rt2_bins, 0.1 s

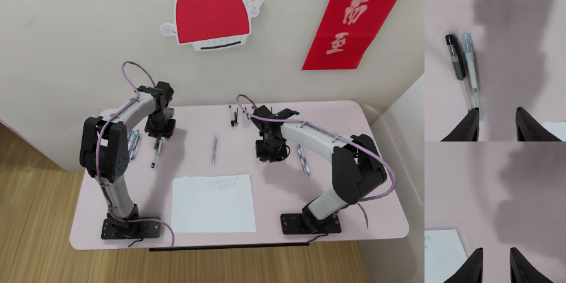R 221 -179 91, -3 -1 -100, -4 -100 1, 22. L 326 209 94, -2 1 -100, -16 -99 -1, 30. Camera -160 25 934, 48 0 -88, -2 -100 -1

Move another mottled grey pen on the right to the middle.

0 127 122 129 128 128 128 194 127 122 127 129 128 128 169
